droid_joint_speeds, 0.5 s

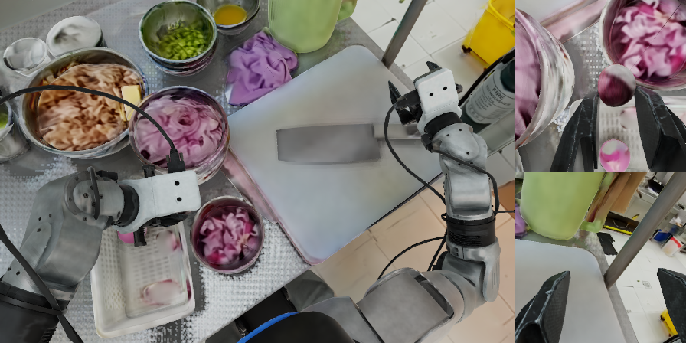R joints 15 -45 -54 -23 26 40 20, 248 -440 147, 91 -38 -17, -29 -87 41, 62. L joints -126 55 -101 2 -58 20 -67, 278 11 138, -6 -45 -89, -91 40 -14, 22. Camera 103 -11 618, 30 -21 -93, -57 -82 0

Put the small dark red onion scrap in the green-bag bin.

[0.23, 0.13, 0.02, -0.26, -0.04, -0.29, 0.22, 0.25, -0.03, -0.03, 0.05, 0.01, -0.34, 0.39, 0.20, 0.81]
